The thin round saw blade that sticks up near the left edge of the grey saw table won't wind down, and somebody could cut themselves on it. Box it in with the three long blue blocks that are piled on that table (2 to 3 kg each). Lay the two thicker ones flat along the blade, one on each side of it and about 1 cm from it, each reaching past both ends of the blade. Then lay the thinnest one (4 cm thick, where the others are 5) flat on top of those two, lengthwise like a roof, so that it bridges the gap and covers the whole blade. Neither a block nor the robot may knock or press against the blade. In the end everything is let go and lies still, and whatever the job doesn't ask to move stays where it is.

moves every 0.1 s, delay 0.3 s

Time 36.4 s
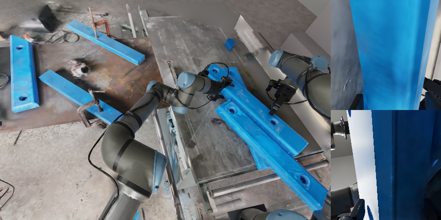C557 R647681364444544430537589527079 L605682404587544523538412528081

R500500500499500500460 L500499500500500500460
R500500500499500500460 L500499500500500500460
R500500500500500500460 L500499500500500500460
R499500500500500500460 L501498500500501500460
R499500500500500500460 L501498500500501500460
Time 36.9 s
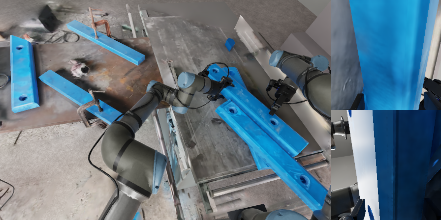C557 R647681364444544429537589527070 L605682404587544523538412528073

R500499500500500500460 L501498500500500500460
R500497500 L500496499
R500495500 L500494499
R500489500 L500487499
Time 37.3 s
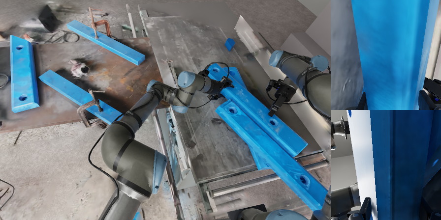C557 R647681364444544429537589527063 L605682404587545522538412528066

R500483501 L501482500
R500476501 L501475500
R500474501 L501472500
R500472501 L501470500
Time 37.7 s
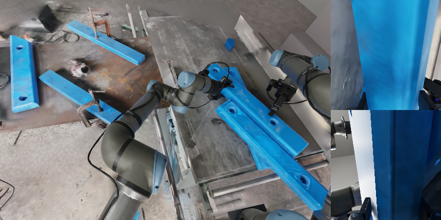C557 R647680363444544429536589526063 L605681404586545523538412529066

R500472501 L501470500
R500479501 L501477500
R500485500 L501483500
R500493500 L501491499
